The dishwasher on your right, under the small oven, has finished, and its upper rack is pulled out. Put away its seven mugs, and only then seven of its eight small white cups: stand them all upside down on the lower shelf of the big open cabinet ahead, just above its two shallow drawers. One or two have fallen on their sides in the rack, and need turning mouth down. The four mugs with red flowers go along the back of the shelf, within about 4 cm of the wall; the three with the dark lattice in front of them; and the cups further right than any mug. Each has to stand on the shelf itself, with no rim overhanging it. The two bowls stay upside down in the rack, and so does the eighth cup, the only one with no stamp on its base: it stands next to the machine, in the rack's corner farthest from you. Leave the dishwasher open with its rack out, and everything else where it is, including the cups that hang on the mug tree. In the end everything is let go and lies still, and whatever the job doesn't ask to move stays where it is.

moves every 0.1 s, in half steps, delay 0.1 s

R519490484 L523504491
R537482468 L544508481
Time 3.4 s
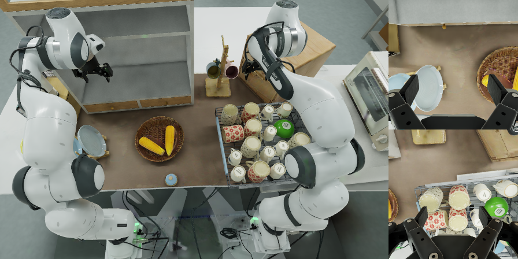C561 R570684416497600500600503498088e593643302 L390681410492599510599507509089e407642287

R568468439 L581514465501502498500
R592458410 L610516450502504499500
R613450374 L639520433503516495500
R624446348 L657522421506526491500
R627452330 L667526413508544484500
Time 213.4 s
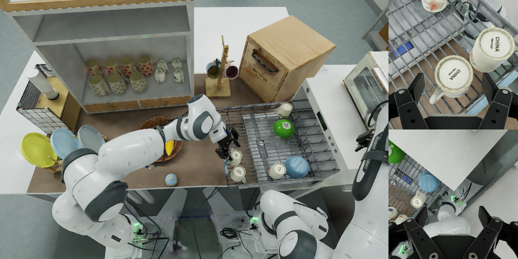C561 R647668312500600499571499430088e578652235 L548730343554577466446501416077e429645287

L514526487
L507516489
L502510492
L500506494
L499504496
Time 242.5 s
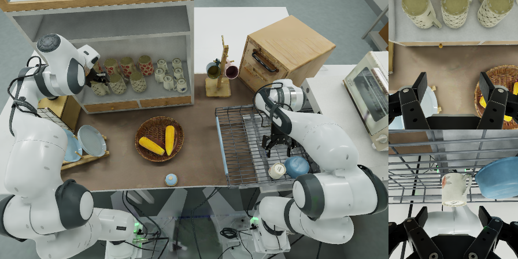C561 R596725334504565424600499504088e592639278 L389685410496594535600500510071e405640268

L494498476
L494498476
L493498480
L494496484
L497498489
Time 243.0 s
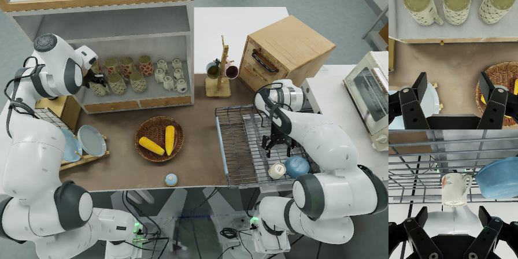C561 R596725334504565424600499505088e592639278 L387684407497594533600500509071e405640267

L500500494
hold
hold
hold
hold
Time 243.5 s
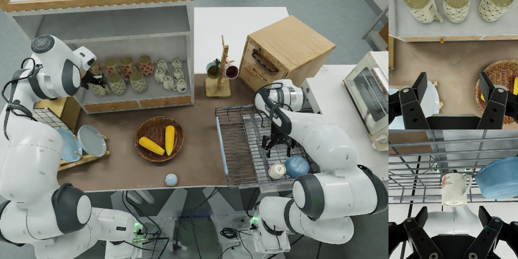C561 R596725334504565424600499505088e592639278 L387684406498594533600499509071e404640266

hold
L497498503
L499498504
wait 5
R502504494500500500488
R502510484500500500488
R505518474500500500489
R505526466
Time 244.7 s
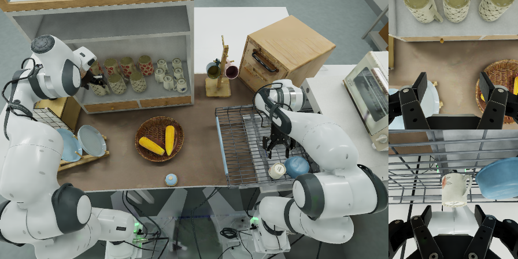C561 R596726334504565424600499505076e592639278 L387684406498594533600499509071e404640266

R505532458
R504534452
R505532450
R505530450
R504526453
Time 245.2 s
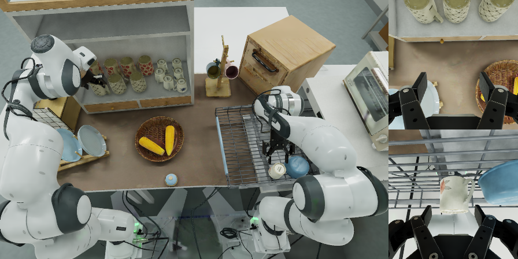C561 R596731329504563423600499505076e592639276 L387684406498594533600499509071e404640266

R503524457
R501520463
R502516469
R500510475
R501506482
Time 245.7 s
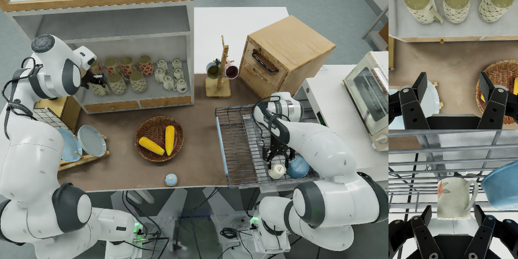C561 R597734324504563423600499505076e591639273 L387684406497594533600500509071e404640266

R500504484
R500504485
R500504485
R501502488
R500502492
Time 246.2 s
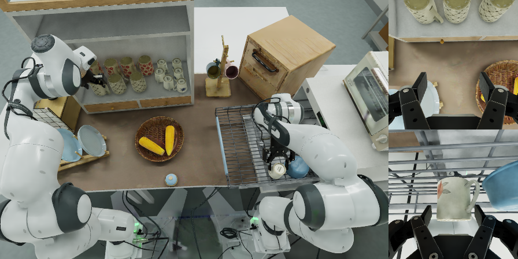C561 R597735323504564423600499505076e591639271 L387684406497594533600500509071e404640266

R501500496
hold
hold
hold
R499502502499500502460
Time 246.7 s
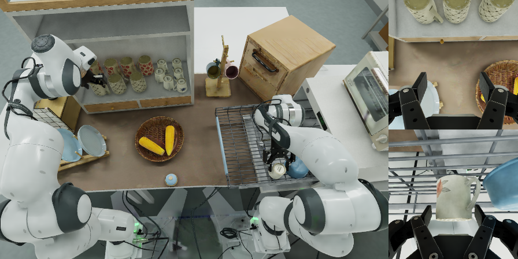C561 R597735322504565424600499505076e591639268 L387684406497594533600500509071e404640266

R499500502500500500460
R499500502498500499460
R499500502498500499460
R499500502498500499460
R499500502498500499460
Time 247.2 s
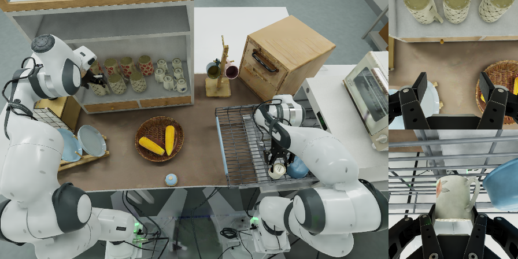C561 R597735322504565425600500504059e591639269 L387684406497594533600500509071e404640266

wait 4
R499492502
R499482502
R499468502
R500454500
R500440500
R501430498
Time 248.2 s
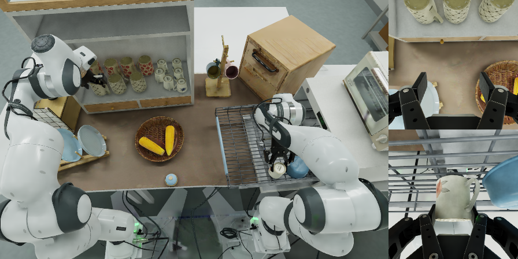C561 R597733323504565424600500504059e591639269 L387684407497594533600499509071e404640266

R501442496
R502456494
R501470490
R501478488
R503484490
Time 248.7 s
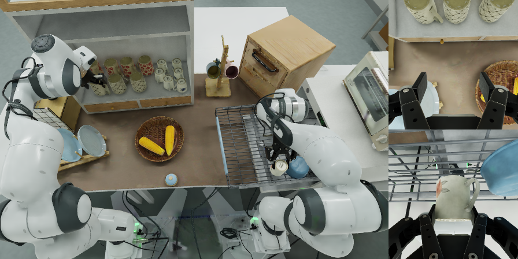C561 R597727323503565424600500504059e591639268 L387684407497594533600499509071e404640266

R502490494
R503494497
hold
hold
hold
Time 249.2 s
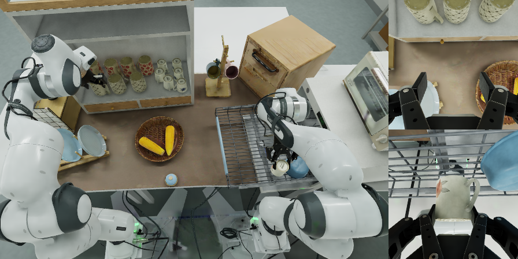C561 R597725322503565424600500504059e590639266 L387684406497594533600500509071e404640266

hold
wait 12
R487488511
R475476518
R451462537
R428452554
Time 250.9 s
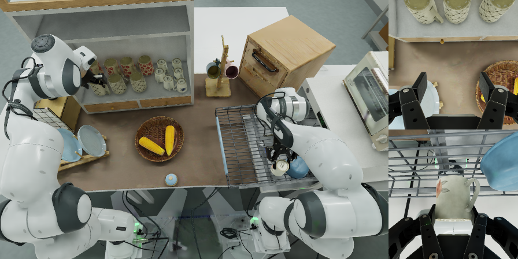C561 R596724323505565424600499506059e591639267 L387684406497594533600500509071e404640266

R398446575500490500490
R377444590498478499490
R372448597497454497490
R373454597495434497490
R388462591495420497490
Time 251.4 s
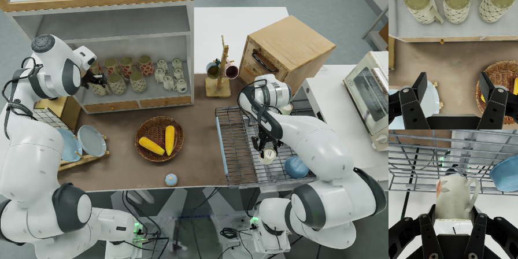C561 R580716335518567428597500523059e590639275 L387684406497594533600500509071e404640266

R406466585495412497490
R417470580494408498490
R425472575494406500490
R426472572494406500490
R426474570494406500490
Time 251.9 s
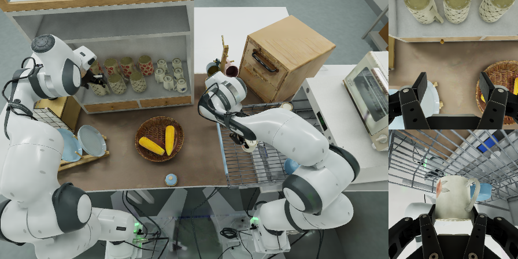C561 R563711349557565451567497574059e585640288 L387684406497594533600500509071e404640266

R425476567494406500490
R422482569496404501490
R420486570497404503490
R420490570497402503490
R423490567497402503490
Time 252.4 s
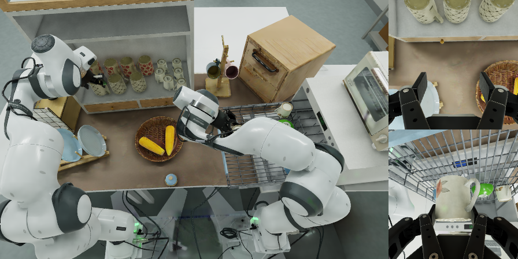C561 R550707361577563492511499599059e580641288 L387684406497594533600500509071e404640266

R428492562499402502490
R433490557500400500490
R436488554500400500490
R437490550501400498490
R439490550502400499490
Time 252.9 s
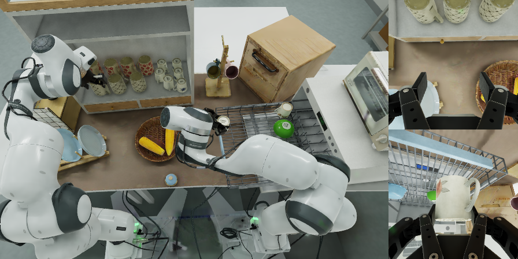C561 R533706374566565538450500587059e582640278 L387684406497594533600500509071e404640266

R442492549502400499490
R442494549502400499490
R437498550502400499490
R431500550502400499490
R414506560502406501490
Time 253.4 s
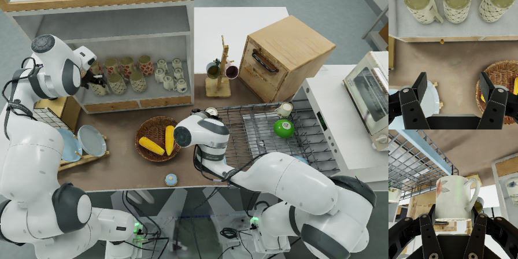C561 R519704386530565570408500539059e589640264 L387684406497594533600500509071e404640266

R397510568500410500490
R375520583499432502490
R355528599498454501490
R336538614497474503490
R322544629495486505490
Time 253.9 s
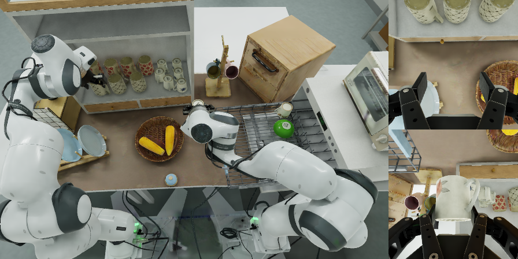C561 R501705399496563578400503493059e588640272 L387684406497594533600500509071e404640266

R316550636494494507490
R319556641496500509490
R321562639496504509490
R323566640495506511490
R333568641495506511490
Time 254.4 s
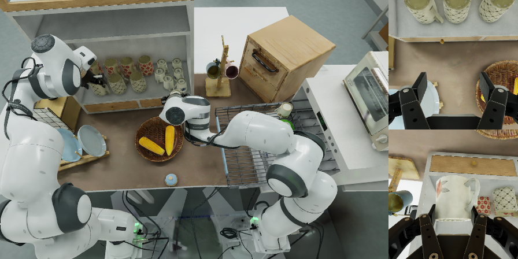C561 R473713420492563577401505486059e573648304 L387684406497594533600500509071e404640266

R341572643495506511490
R369568639496506509490
R392564637498504506490
R419556620498504506490
R438548604498504506490
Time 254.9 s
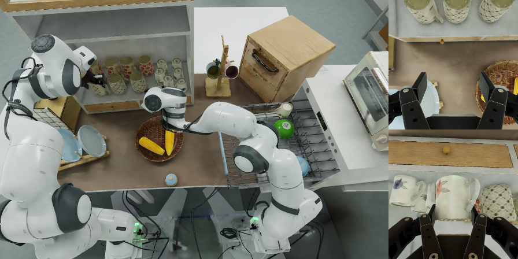C561 R450725442492564576401502487059e554672326 L387684406497594533600500509071e404640266

R455542577498504506490
R466540557498504506490
R476536535498504506490
R484532523497504505490
R490520514497502505490
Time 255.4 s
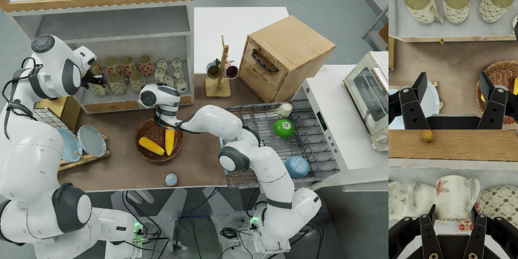C561 R444733453492564577401502488059e545691332 L387684406497594533600500509071e404640266

R496512509497502505490
R498512506497502503490
R499512504495502503490
R499512504495502503490
R499512504495504503490
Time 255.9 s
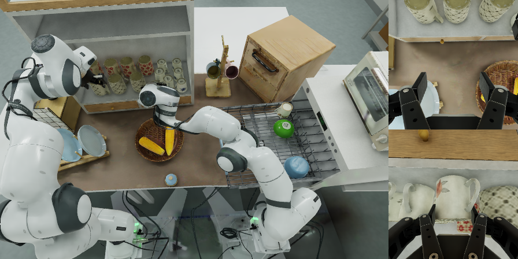C561 R443733454492563577401502488059e544694333 L387684406497594533600500509071e404640266

R499512502495502503490
R500512500
R500512500
R501512498
R501512498
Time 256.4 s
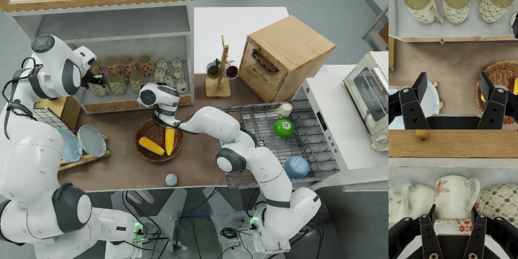C561 R443733455491564576401500489059e543696333 L387684406497594533600500509071e404640266

R501512496
R501512496
R501512496498500499514
R501512496498500499511
R501512496498500499511
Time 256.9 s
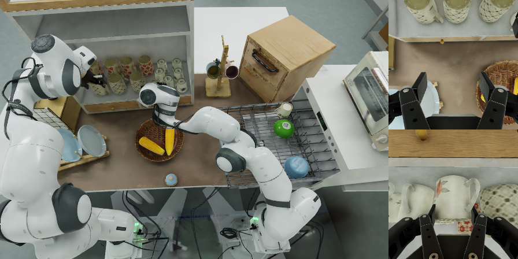C561 R443734455491564576401500489061e543696333 L387684406497594533600500509071e404640266

R501506498500500500506
R499488502
R499472502
R499470502
R499474502
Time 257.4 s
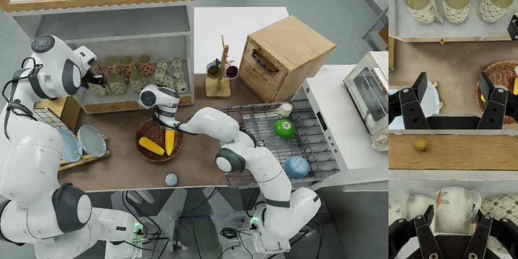C561 R443738454492566575401501489070e543697333 L387684406497594533600500509071e404640266

R499482502
R499492502
hold
R503498488
R504494476
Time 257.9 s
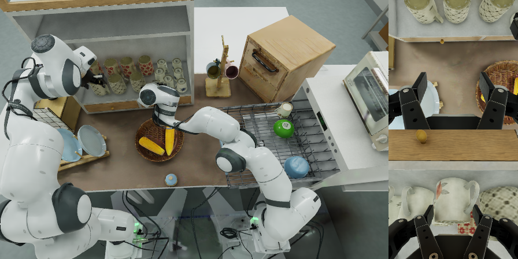C561 R443734454491565576401500489070e543695333 L387684406497594533600500509071e404640266

R506482460
R511474451
R518458432
R521448419
R527426397
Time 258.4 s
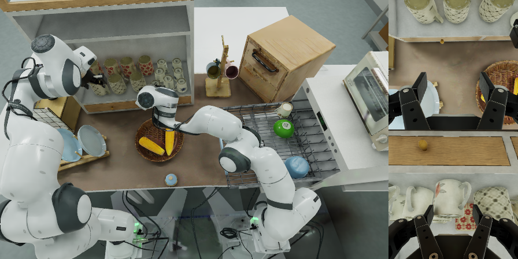C561 R442730447491565576401500488070e546686330 L387684406497594533600500509071e404640266

R529408381
R532398378
R536398377
R538414394
R536430410494504498500
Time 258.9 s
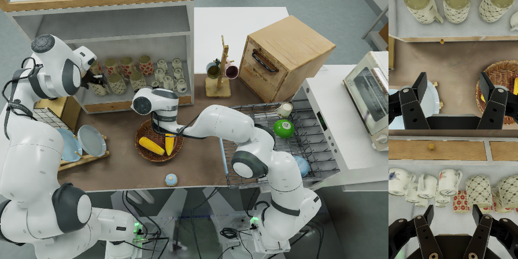C561 R443711429490563577401500487070e553668320 L387684406497594533600500509071e404640266

R528464441494504498500
R522488464494504498500
R513506481494502500500
R509512490496502501500
R504510491495502503500
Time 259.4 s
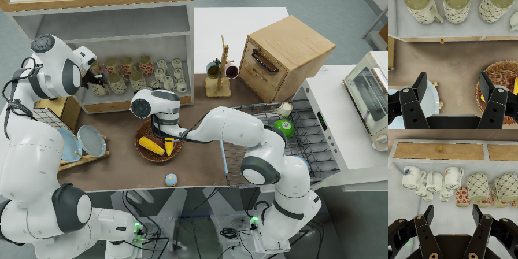C561 R446704421491563577401501488070e557660314 L387684406497594533600500509071e404640266

R501504490
R498500491
R500498494
R501498496
hold
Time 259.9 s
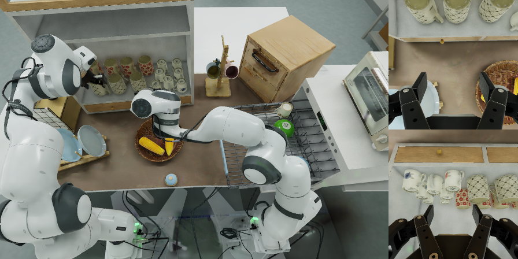C561 R446705420491564576401500489070e558659314 L387684406497594533600500509071e404640266

hold
hold
hold
hold
hold
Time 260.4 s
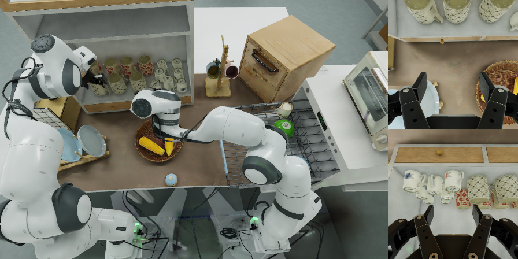C561 R447705420491564576401500489070e558659314 L387684406497594533600500509071e404640266

hold
hold
hold
hold
hold
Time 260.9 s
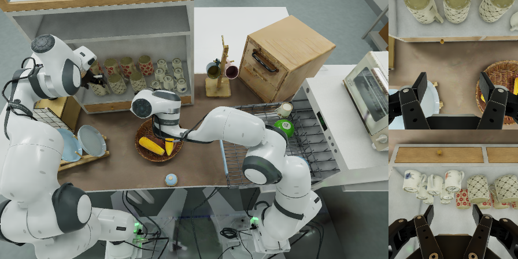C561 R447705420491564576401500489070e558659314 L387684406497594533600500509071e404640266

hold
hold
hold
hold
hold
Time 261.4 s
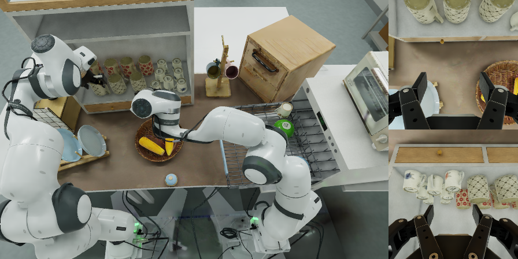C561 R447705420491564576401500489070e558659314 L387684406497594533600500509071e404640266

done
